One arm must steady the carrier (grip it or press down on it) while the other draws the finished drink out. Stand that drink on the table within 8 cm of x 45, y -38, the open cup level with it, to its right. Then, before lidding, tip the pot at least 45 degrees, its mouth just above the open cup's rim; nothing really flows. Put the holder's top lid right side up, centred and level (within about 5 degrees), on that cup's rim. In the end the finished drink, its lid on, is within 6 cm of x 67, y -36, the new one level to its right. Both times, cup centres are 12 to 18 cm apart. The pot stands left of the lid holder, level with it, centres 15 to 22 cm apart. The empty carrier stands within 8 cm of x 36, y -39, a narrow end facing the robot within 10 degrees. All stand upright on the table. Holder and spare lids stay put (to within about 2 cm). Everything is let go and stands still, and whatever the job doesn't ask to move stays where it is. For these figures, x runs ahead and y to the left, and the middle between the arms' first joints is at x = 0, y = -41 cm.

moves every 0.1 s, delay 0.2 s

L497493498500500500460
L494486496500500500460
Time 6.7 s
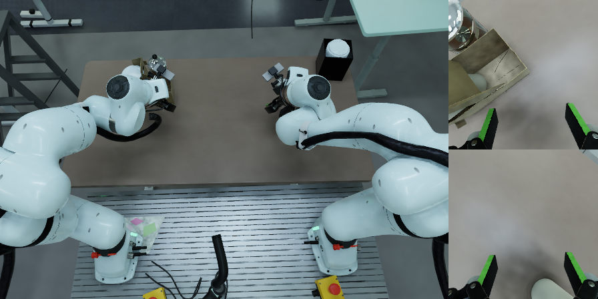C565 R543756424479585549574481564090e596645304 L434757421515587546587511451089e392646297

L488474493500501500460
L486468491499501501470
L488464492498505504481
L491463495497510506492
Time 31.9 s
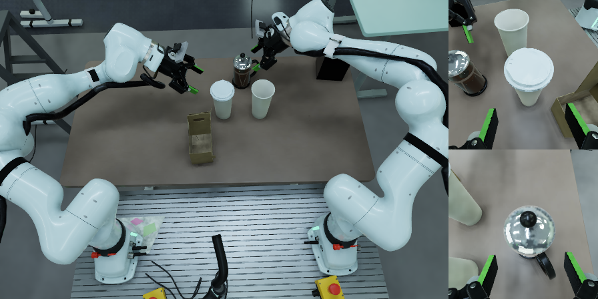C565 R520750465433574497496500600090e629683368 L473737427580559487484500401089e337699351

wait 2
R495506500
R489512500
R480521501
R476526503
R480523503
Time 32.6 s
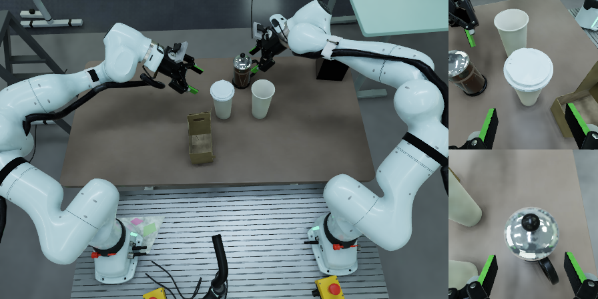C565 R517753464433574496495501600090e628684369 L473736427580559487484500401089e337699351

R485517503
R494507502500501500460
R498502502500500500460
R501499502501500500460
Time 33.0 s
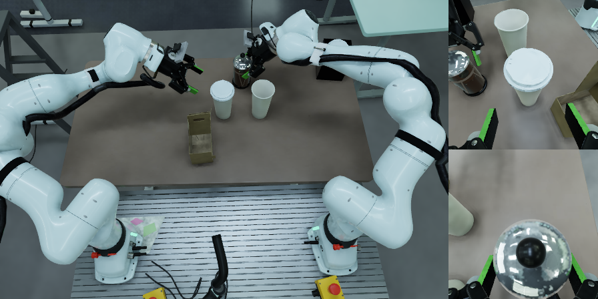C565 R510761464433574496496501600088e624688373 L473736427580559487484500401089e337699351

R500500501500500500460
R500501500500500500460
R500500500500500500460
R502495500500500500460
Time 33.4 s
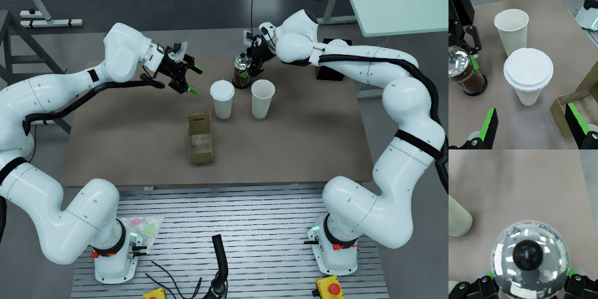C565 R510762464433574497496501600073e624688373 L473736427580559487484500401089e337699351

R504490500
R514485496
R521481491500499501490
R534486482500498501490
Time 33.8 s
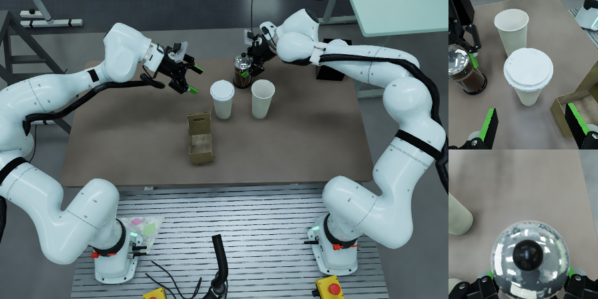C565 R511760464434575497496501600073e625687372 L473736427580559487484500401089e337699351

R540491476500497501490
R543493473
R542492473501497501490
R541492473501497501490
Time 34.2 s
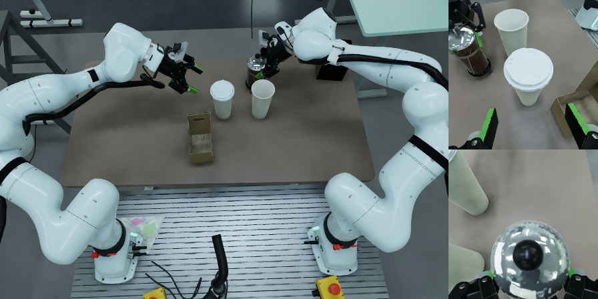C565 R526757457434575495493501600073e635683364 L473736427580559487484500401089e337699351

R541494473500497501490
R537492475501498499490
R532489477502498497490
R518482483506498491490
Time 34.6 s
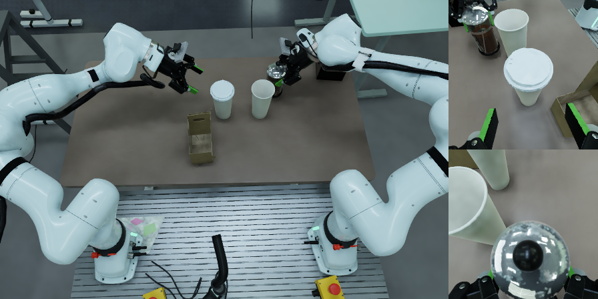C565 R545755447434575492489501599073e646679351 L473736427580559487484500401089e337699351

R508478488509499486490
R497473493512500482490
R493472495513501481490e470465475
R493475496513501481490e469469476
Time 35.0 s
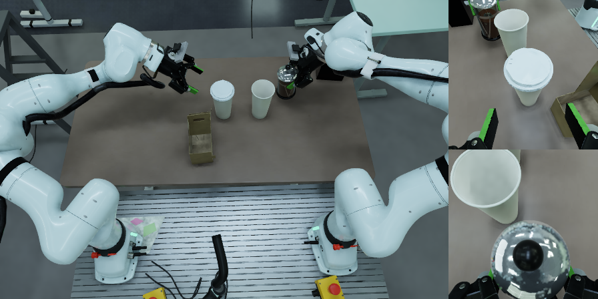C565 R553749441446584499486492599073e645670339 L473736427580559487484500401089e337699351

R494478496513501481490
R494482496513501480490
R492483496513501480490
R492485496513500481490
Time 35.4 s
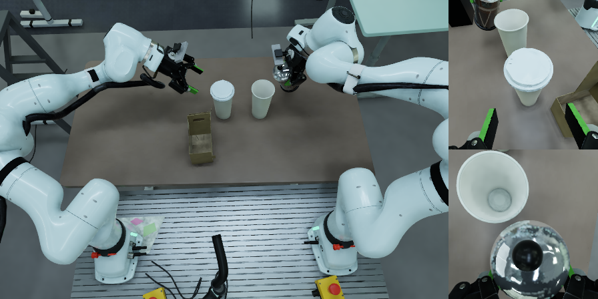C565 R550740439472595517481477596073e632657329 L473736427580559487484500401089e337699351

R494486497513500481490
R495488496513501480490
R493489496514501480490
R493490498512500483490
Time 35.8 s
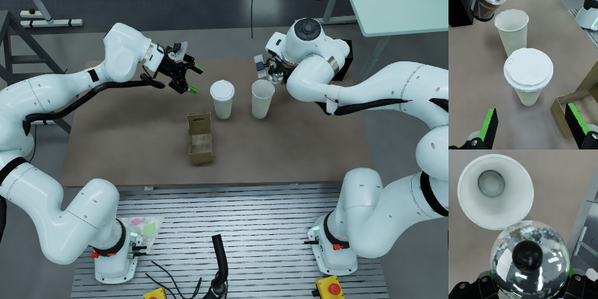C565 R546735436500594535473466590073e619650321 L473736427580559487484500401089e337699351

R496492499510500486490
R500493501506501491490
R499494501504501495490
R500495502
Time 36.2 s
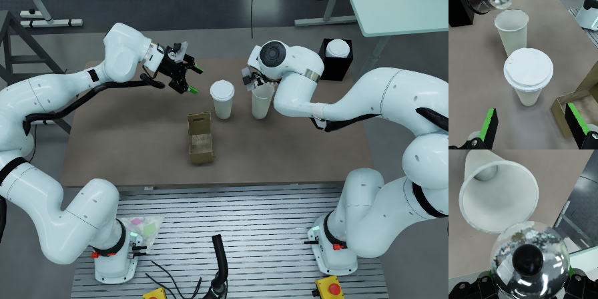C565 R544733435520584550464459584073e611647319 L473736427580559487484500401089e337699351

R500495502
R500496502
R500496502
R500496502
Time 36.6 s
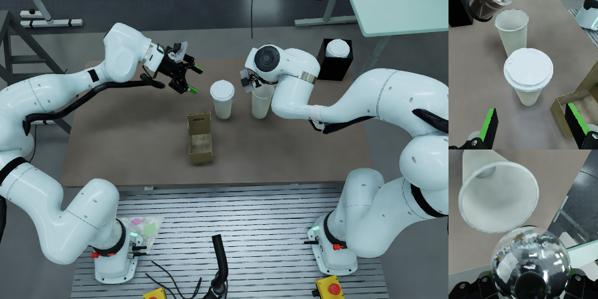C565 R544733434523583551464459583073e609647318 L473736427580559487484500401089e337699351

R499496501
R499497501
hold
hold
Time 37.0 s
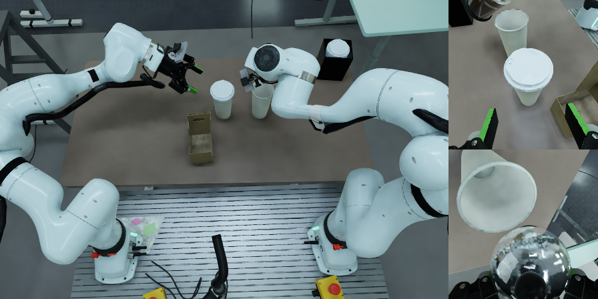C565 R544732435523583552463458583073e609647318 L473736427580559487484500401089e337699351

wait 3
R502502501
R504505503
R505507504
R504507505
R501504503
hold
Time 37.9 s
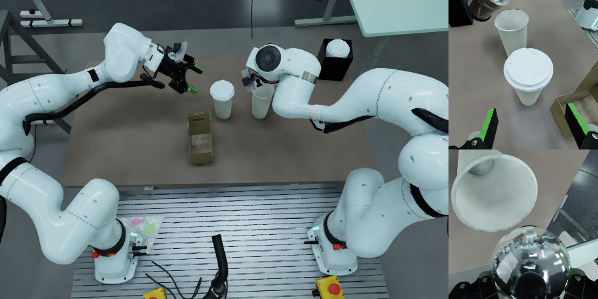C565 R545733436523582552464458583073e609647319 L473736427580559487484500401089e337699351

hold
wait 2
R502502502498500504490
R504504504495501507490
R509506507491502512490
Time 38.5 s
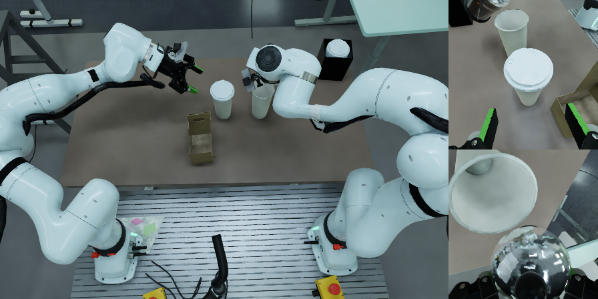C565 R545734437523583551464458583073e609647319 L473736427580559487484500401089e337699351

R509507508489504515490
R509509510488504517490
R509511511487504517490
R508514515487504518490
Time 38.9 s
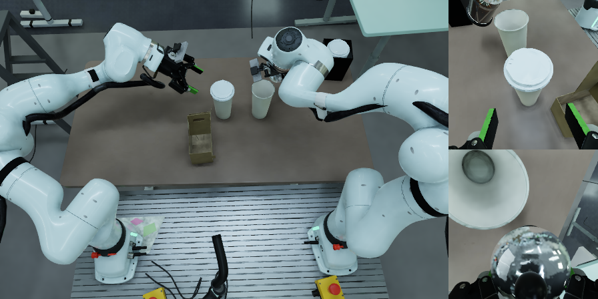C565 R549737440509592539475464590073e611648321 L473736427580559487484500401089e337699351

R508516519487504518490
R506518518489503516490
R503511514493502510490
R501509512494502509490e493504516
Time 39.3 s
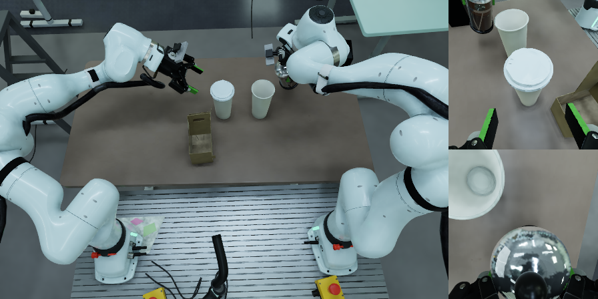C565 R554743446487597520488478597073e610649327 L473736427580559487484500401089e337699351

R502509510494502509490e508507519
R507515517491502512490
R509520522489504515490
R511520530489503514490
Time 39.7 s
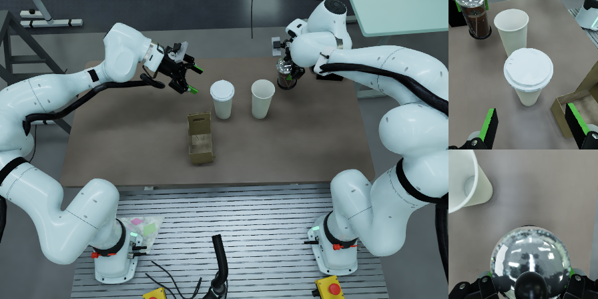C565 R555748451475596511494487599073e609652335 L473736427580559487484500401089e337699351

R513513533493502510490
R507503535496501504490
R506503538
R508506536
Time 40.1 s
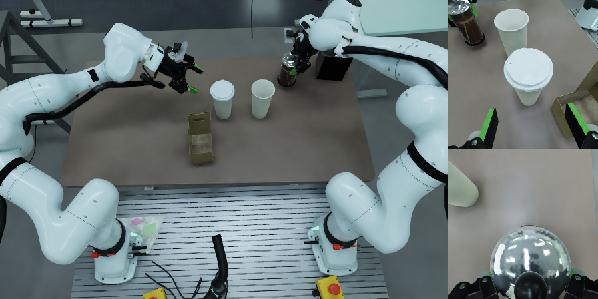C565 R560755464459591500499499600073e624665353 L473736427580559487484500401089e337699351

R507508531e503528527
R505509519e503521518
R501509511
R498508503
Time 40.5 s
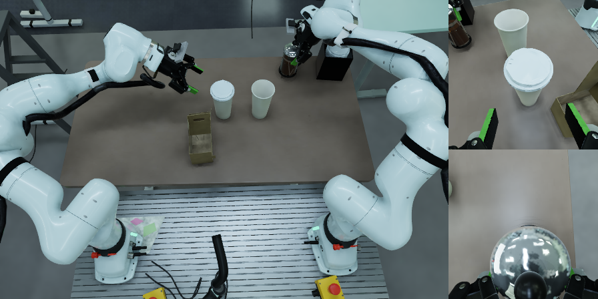C565 R563759478459591500499500600073e624676364 L473736427580559487484500401089e337699351

R497506501
R498503500
hold
R498500499
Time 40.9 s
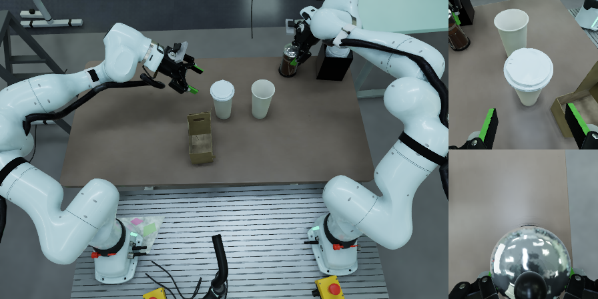C565 R563762480459591499499500600073e625679367 L473736427580559487484500401089e337699351

R498500499
R498500499
R498500499
R498500499
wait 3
R500500499500500501517
R500500499500500501517
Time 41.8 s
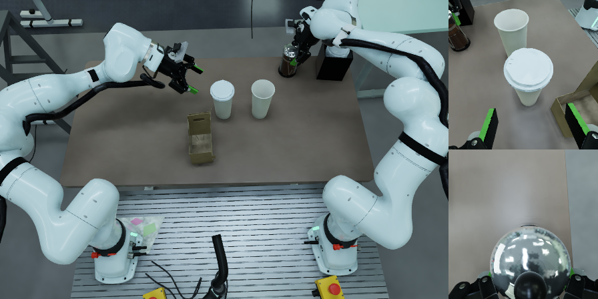C565 R563762480459591499499500600073e625679367 L473736427580559487484500401089e337699351

R502498500500500500517
R503498500500500500510
R511490499
R518482498
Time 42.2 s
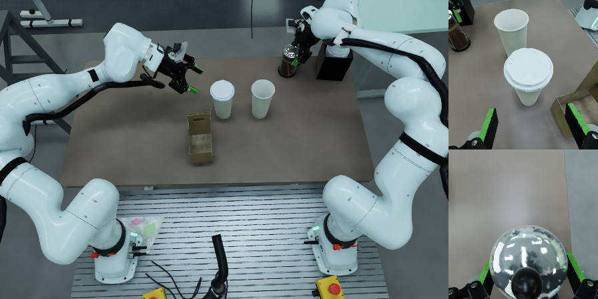C565 R563761480458591500499500600089e625679366 L473736427580559487484500401089e337699351

R529470498
R532465497
R534469498498506498500
R533475498496512496500
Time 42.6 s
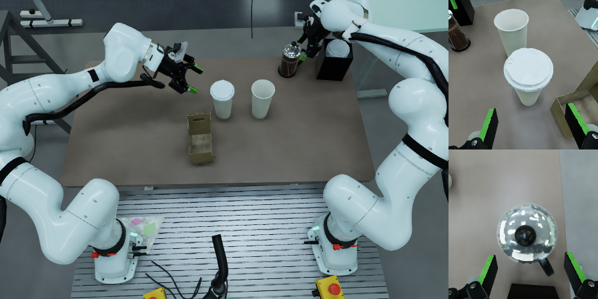C565 R572751480458591500500500600090e626676363 L473736427580559487484500401089e337699351

R530485499495520493494
R529489500493527491494
R530493501493530489500
R529495501493531489500e491494498
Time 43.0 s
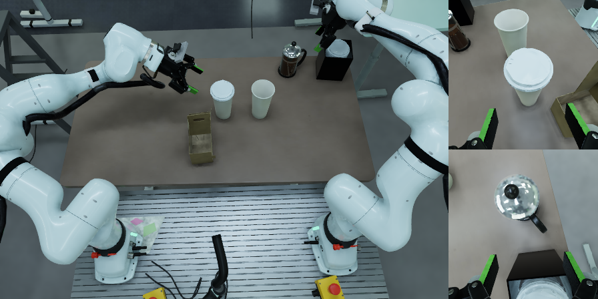C565 R586741480465594504524505597086e626671359 L473736427580559487484500401089e337699351

R530495501493531489500e493499502
R532495501492531489500
R530494501492530490500
R527493501493529490500
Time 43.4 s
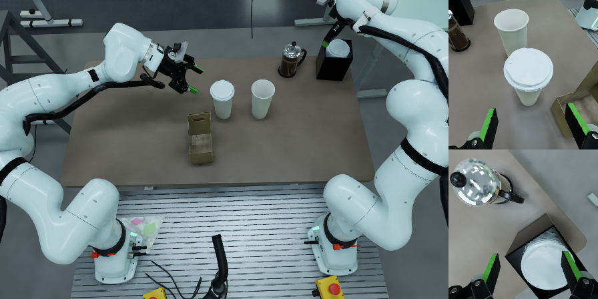C565 R599738481484598506567507574084e622668357 L473736427580559487484500401089e337699351

R523496501494522492500
R518498501495516494500
R508500502498508497500
R503500501
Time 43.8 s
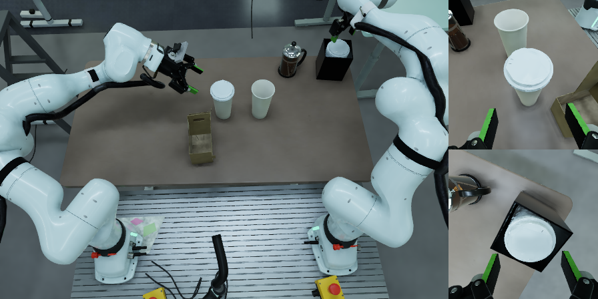C565 R609735481498600501590502544084e618670361 L473736427580559487484500401089e337699351

hold
R502502500
R501502500
hold
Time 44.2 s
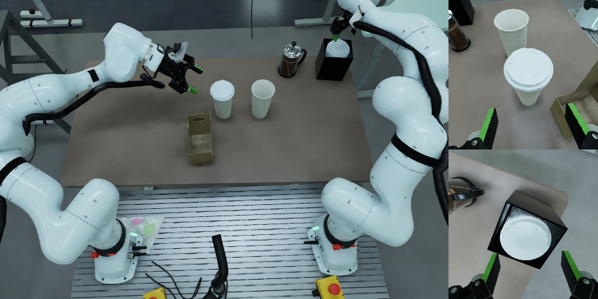C565 R610735481500600500592500540084e617671362 L473736427580559487484500401089e337699351

hold
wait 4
R499506499
R498512498
R497521497
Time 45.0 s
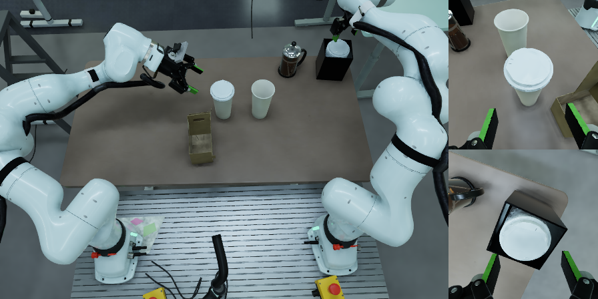C565 R610736481500600500592500540084e617671362 L473736427580559487484500401089e337699351

R497524496
R497522497
R499516498
R501506499500501500460
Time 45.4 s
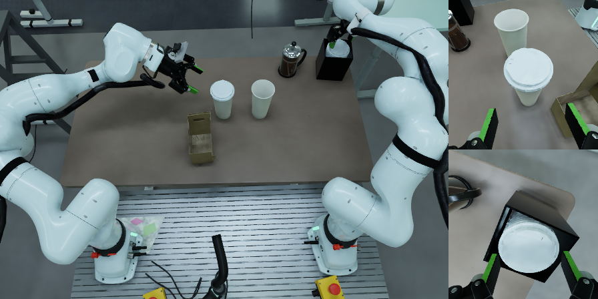C565 R609744480499600500592501540084e618670362 L473736427580559487484500401089e337699351

R501501500500501500460
R500499500500500499460
R499500500500500499460
R500500500500500500460
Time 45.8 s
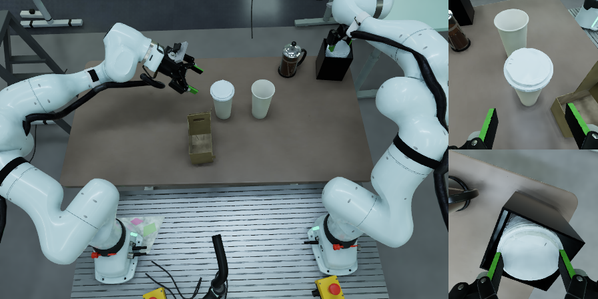C565 R609747480499600500592501539075e619670361 L473736427580559487484500401089e337699351

R500500500500500500460
hold
hold
hold
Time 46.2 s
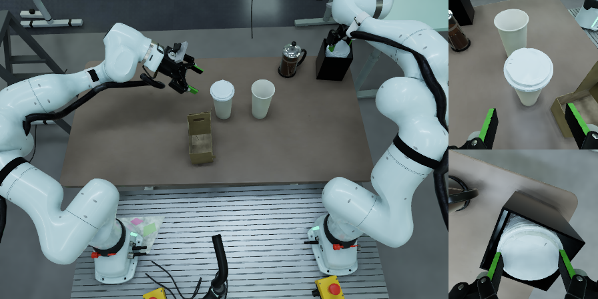C565 R609747480500600500592500539075e619670361 L473736427580559487484500401089e337699351

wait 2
R501493500
R501486500
R498476498
R494471496499498500490
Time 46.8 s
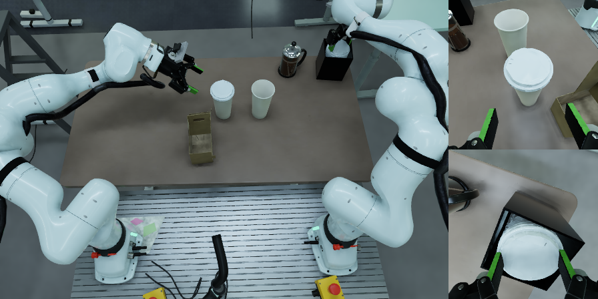C565 R609746480500600500592500539075e618670361 L473736427580559487484500401089e337699351

R483475489499493500490
R475481484499490501490
R463491475500486500490
R457495470500482500490
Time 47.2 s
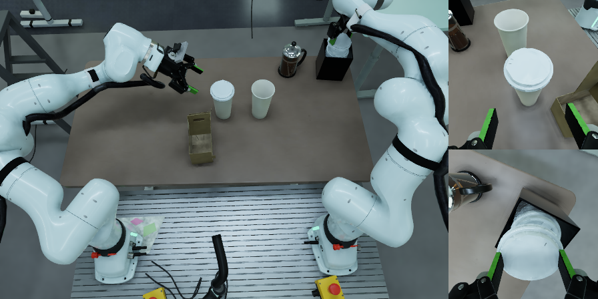C565 R605735477500600499589500546075e616667358 L473736427580559487484500401089e337699351

R452499467501481500490
R452499468501481501490e491481473
R454500468500481501490e491484474
R454500468500481501490
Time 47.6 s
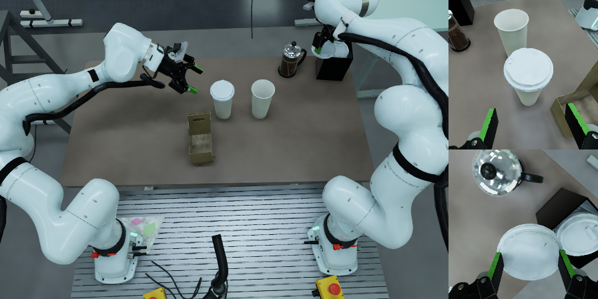C565 R586733465500600500574500568075e610658348 L473736427580559487484500401089e337699351

R452499469500481500490
R452498467501481500490
R453498468500481500490
R455499469500481501490e473490474
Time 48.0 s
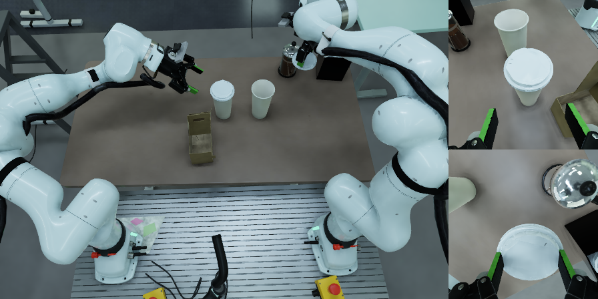C565 R566733450500600499550500586075e604652338 L473736427580559487484500401089e337699351

R452499469500480501490
R453499469500481501490
R456500471500482500490
R458501473501483500490e457502471
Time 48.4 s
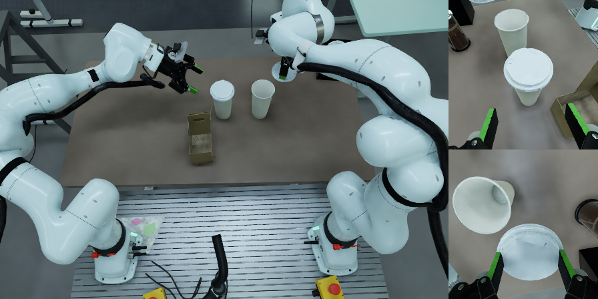C565 R546732436500600499522501597075e591648326 L473736427580559487484500401089e337699351

R472504481500489501490e477502482
R483505488500493501490
R492503496500496501490
R497500499
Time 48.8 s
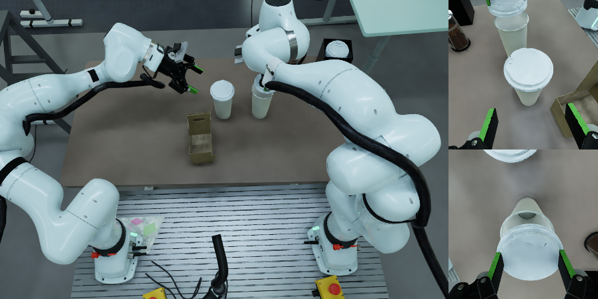C565 R531733425501600500501500600075e576648315 L473736427580559487484500401089e337699351

hold
hold
hold
hold
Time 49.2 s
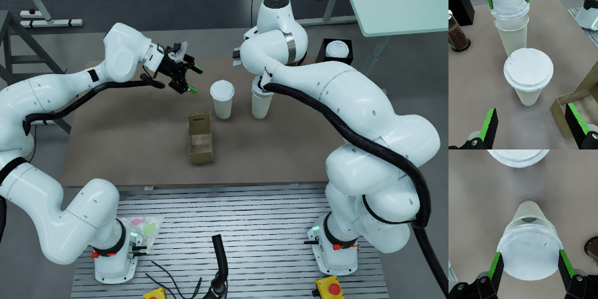C565 R530734425500600500499500600075e576648315 L473736427580559487484500401089e337699351

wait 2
R500505501
R499511502
R499513502
R499511502
R500510501
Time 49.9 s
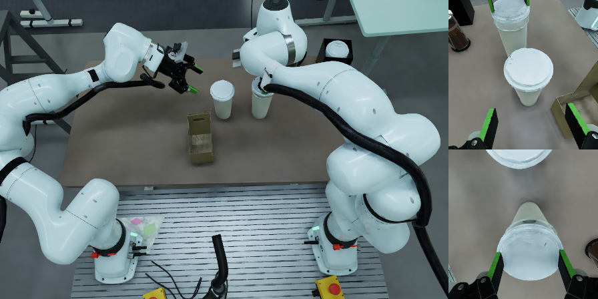C565 R530736425500600500499500600075e576648315 L473736427580559487484500401089e337699351

R499512501
R500511501
R500509501
R500511500
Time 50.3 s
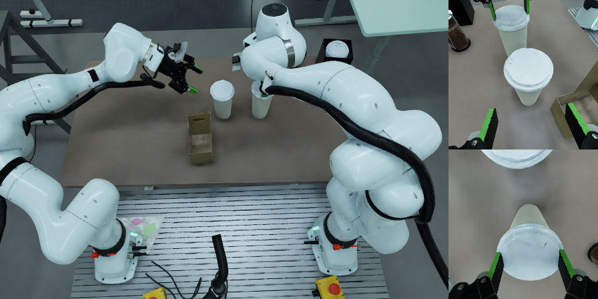C565 R530741425500600500499500600075e578648317 L473736427580559487484500401089e337699351

R500513500
R501512499
R501512499e503500504
R500513500
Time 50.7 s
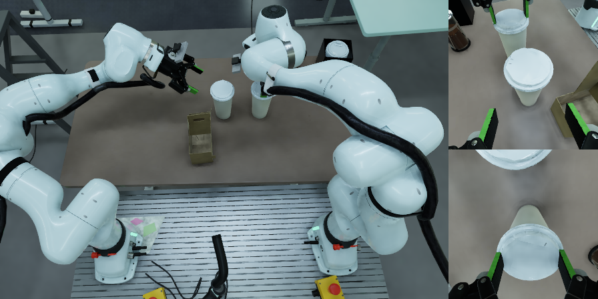C565 R530742425500600500499500600075e580648319 L473736427580559487484500401089e337699351

R501516499e503500505
R502514500
R501519498e502500503
R500500500
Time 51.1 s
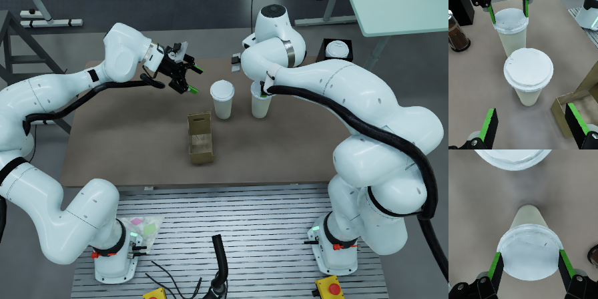C565 R529742425500600500499500600075e580648319 L473736427580559487484500401089e337699351

R500500500500500500490
hold
hold
hold
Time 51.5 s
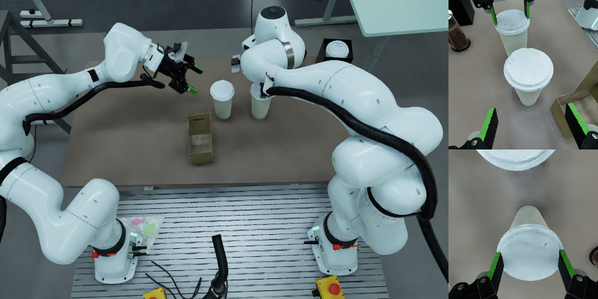C565 R529743425501600500499500600075e579648319 L473736427580559487484500401089e337699351

hold
hold
hold
hold
